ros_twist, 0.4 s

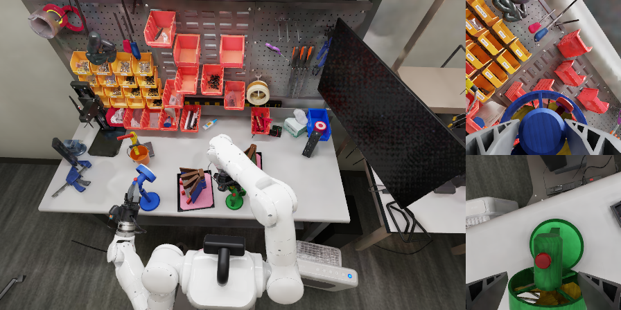R 377 -7 151, -12 -17 -98, 28 94 -20, 54. L 336 419 213, 89 -10 45, -40 -66 64, 34. Camera -113 -34 1198, 54 3 -84, 7 -100 1

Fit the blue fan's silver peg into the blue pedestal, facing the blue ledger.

right_twist: {linear: {x: 0.000, y: 0.000, z: 0.000}, angular: {x: 0.00, y: 0.00, z: 0.00}}
right_gripper: {position: 0.055}
left_twist: {linear: {x: 0.000, y: -0.002, z: -0.026}, angular: {x: 0.00, y: -0.04, z: 0.00}}
left_gripper: {position: 0.000}
